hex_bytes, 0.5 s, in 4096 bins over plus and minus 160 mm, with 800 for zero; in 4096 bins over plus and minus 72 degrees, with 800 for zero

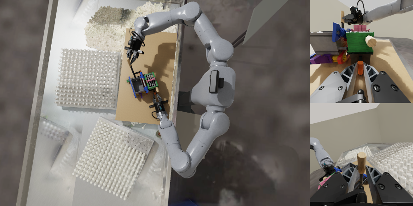R -166 924 330, -36 14 -92, -86 32 38, 18. L 2 1060 139, -31 27 91, 95 0 32, 14. Camera 1167, 0 100 7, 100 0 0

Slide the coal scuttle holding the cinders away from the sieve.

800800800800800800FFF7D880477A8097F1808FFF
